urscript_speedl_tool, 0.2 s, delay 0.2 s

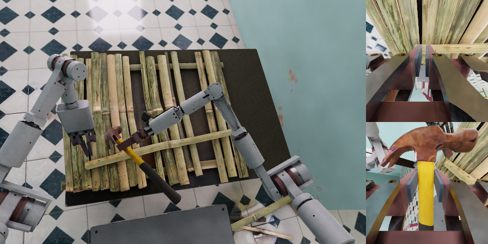R -61 684 186, -80 43 -42, 20 85 50, 25. L -186 796 188, 13 86 -49, 97 0 26, 6. Camera 873, 16 92 36, 98 -17 0

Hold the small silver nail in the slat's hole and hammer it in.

speedl(in_tool([0.010, 0.158, -0.142, -0.48, -0.60, -0.85]), a=5) # right
rq_move(255) # right
speedl(in_tool([-0.002, -0.050, -0.049, 0.00, 0.00, 0.00]), a=5) # left
rq_move(229) # left
